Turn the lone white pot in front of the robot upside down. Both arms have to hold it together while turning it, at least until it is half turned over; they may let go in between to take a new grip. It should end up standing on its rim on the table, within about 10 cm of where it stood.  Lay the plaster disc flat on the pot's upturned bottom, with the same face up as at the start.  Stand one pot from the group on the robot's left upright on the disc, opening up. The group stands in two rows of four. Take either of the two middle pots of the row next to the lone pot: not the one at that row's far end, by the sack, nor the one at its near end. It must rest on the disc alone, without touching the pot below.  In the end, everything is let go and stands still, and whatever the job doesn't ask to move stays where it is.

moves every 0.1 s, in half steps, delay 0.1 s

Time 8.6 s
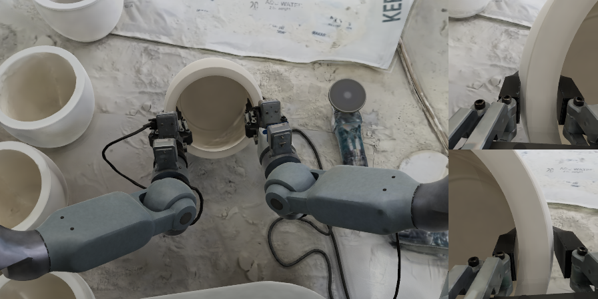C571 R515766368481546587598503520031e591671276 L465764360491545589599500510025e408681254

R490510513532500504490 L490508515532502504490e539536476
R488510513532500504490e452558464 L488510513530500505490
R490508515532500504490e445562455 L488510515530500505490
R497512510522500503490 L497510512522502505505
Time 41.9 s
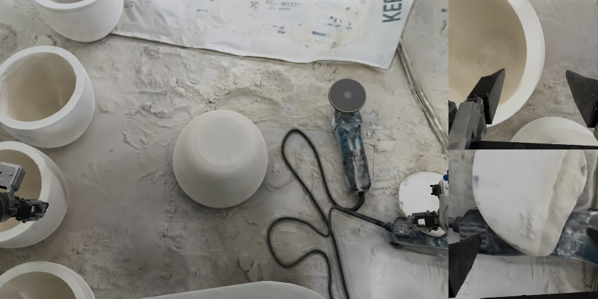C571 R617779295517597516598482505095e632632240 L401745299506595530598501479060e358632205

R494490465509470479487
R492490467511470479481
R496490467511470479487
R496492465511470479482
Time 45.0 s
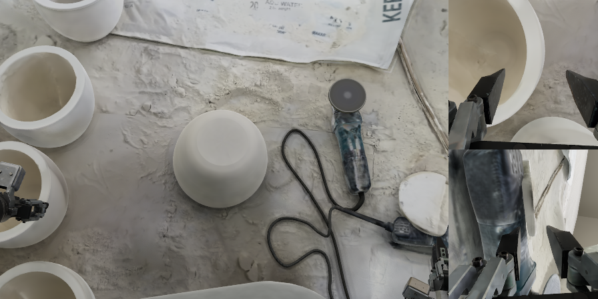C571 R615775288517543589498410544027e624657230 L401745299506595530598501479060e358632205

hold
R501506512
R503510525500498500500
R506508535
R508508535502498500500
R504508531
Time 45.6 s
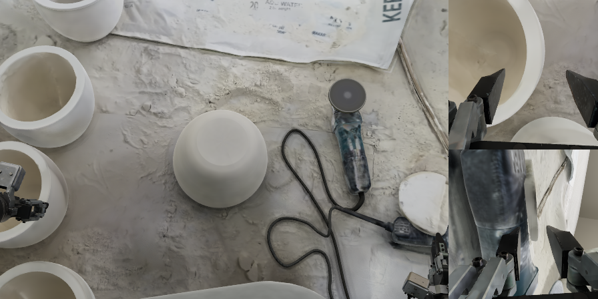C571 R616777291516544589498410544027e624658231 L401745299506595530598501479060e358632205

R502508530
R502508530e497508494
R504510531e495508491
R506508515500500500487
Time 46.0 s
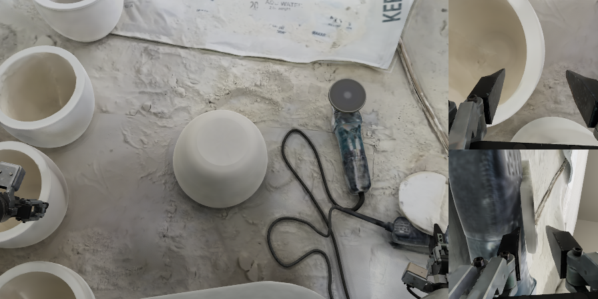C571 R616778297515542589497410543026e623659231 L401745299506595530598501479060e358632205

R504506500498500500487
R502504498498500500478
R500500500500500500484
R498474502504490502491
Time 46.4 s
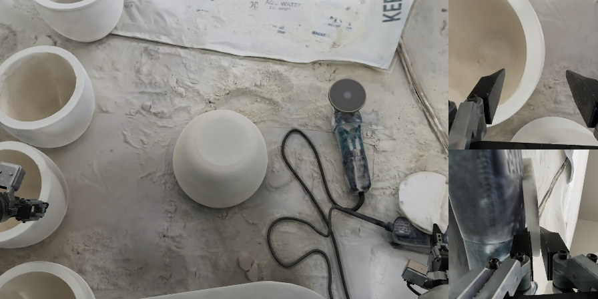C571 R617779298515543589497410544010e624658231 L401745299506595530598501479060e358632205

R494452503507480507492
R496436504509476505492
R497434506511476505492
R493436505511476507492
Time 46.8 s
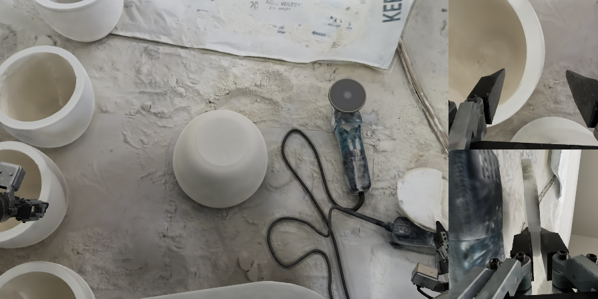C571 R614769298499538592495408538009e627653232 L401745299506595530598501479060e358632205

R495438505509476505492
R501460506506486503492e511474491
R503482506e505490489
R502492504
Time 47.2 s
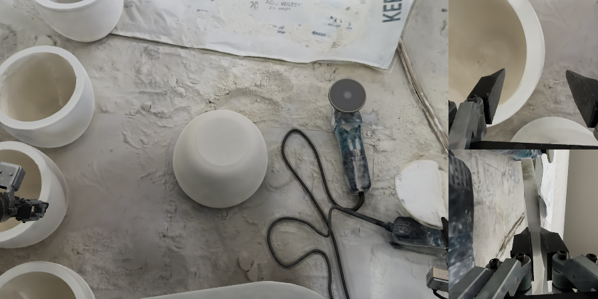C571 R614762298488535593493406535009e629647232 L401745299506595530598501479060e358632205

R500494504
R499494506
R501494506
R500494504
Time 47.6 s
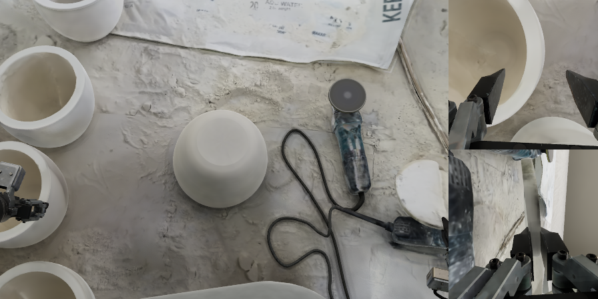C571 R614762298488535593494406534009e629647231 L401745299506595530598501479060e358632205

R500496504
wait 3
R475484509504492500492
R450470516508482503492
R437464521509480505492
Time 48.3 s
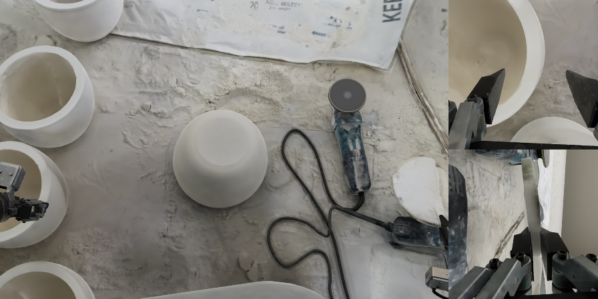C571 R609758300482532593492405531009e629646232 L401745299506595530598501479060e358632205

R462478512504488504492
R460478511504488504492
R448472514505482505492
R435466519507478507492
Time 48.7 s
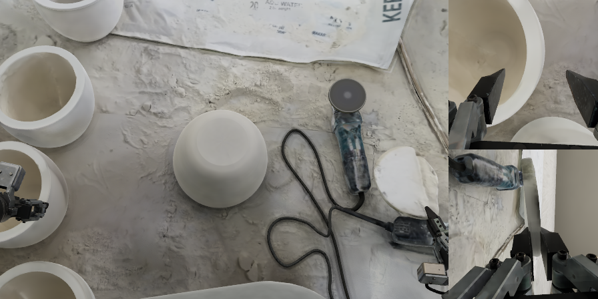C571 R601753303473528592492404527009e630644233 L401745299506595530598501479060e358632205

R460478513505488505492e503494492
R460480513504488502492e503496490
R446476514505484505492
R433468518507482507492
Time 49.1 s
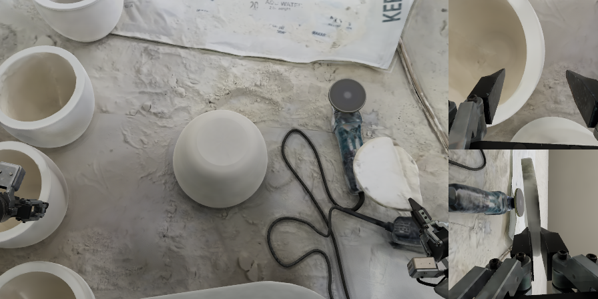C571 R588747306459523588492403521009e630643233 L401745299506595530598501479060e358632205

R460480515504490504492
R456486517504490502492
R442486517506484503492
R427480524507482505492
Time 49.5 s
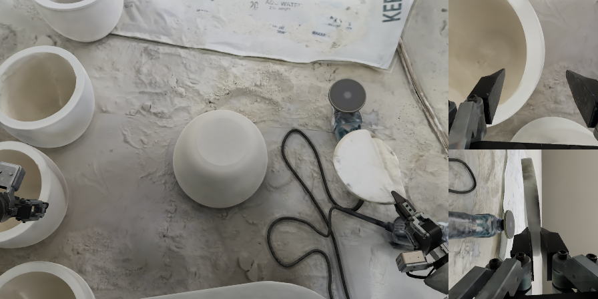C571 R578743309450519585492402517009e630643234 L401745299506595530598501479060e358632205

R454488517504490504492
R453492519504492504492
R437496519504488504492
R423494523505486507492e488530497
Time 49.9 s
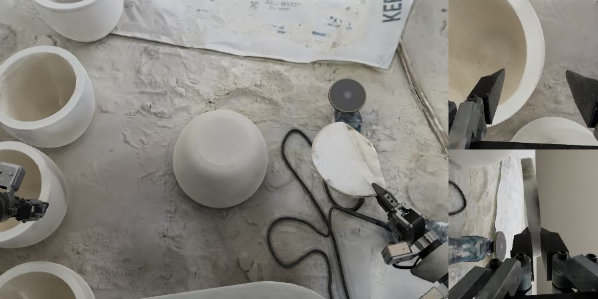C571 R569742311444516581493401514009e630645235 L401745299506595530598501479060e358632205

R452494516504492504492e493520493
R456500517504494502492
R442508515502492502492
R423504523504490504492
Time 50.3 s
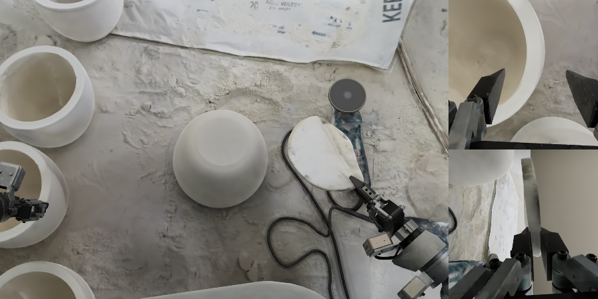C571 R558741315438512577494401511009e628649235 L401745299506595530598501479060e358632205

R452500518504494502492
R453502519504494502492
R441508519504490502492
R423504523504488504492
